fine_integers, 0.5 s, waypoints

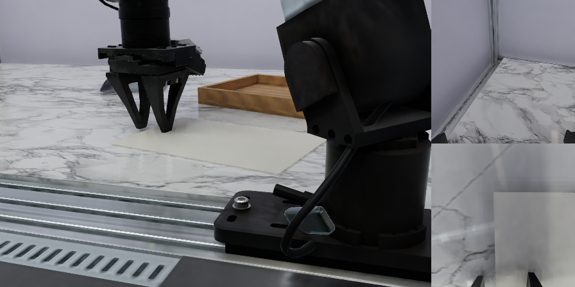R 224 -134 15, -1 -1 -100, -23 -97 1, 31. L 357 434 127, 94 30 -14, 31 -95 1, 94. Camera -315 -401 161, 91 31 -29, 32 -95 -2
22372,-13371,1543,31085,-3682,-190,3104,35738,43376,12704,-21999,-3597,-19234,9400

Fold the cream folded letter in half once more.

22396,-13343,1542,31097,-3684,-177,0,35741,43377,12711,-21997,-3598,-19237,9400
